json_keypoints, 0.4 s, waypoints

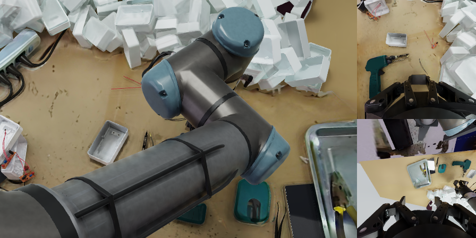R 375 -312 403, 46 1 -89, -1 100 1, 88. L 524 87 78, 1 17 -99, 99 -12 -1, 46. Camera 106 26 897, 44 10 -89, 23 -97 0
{"right": {"points": [320.8, -313.4, 510.3, 376.2, -365.8, 403.1, 374.7, -258.2, 403.8]}, "left": {"points": [522.5, 66.9, 196.6, 557.0, 83.3, 78.2, 491.5, 91.2, 78.6]}}

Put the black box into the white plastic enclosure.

{"left": {"points": [457.7, 228.1, 178.1, 474.7, 245.3, 59.9, 449.6, 251.6, 60.0]}}
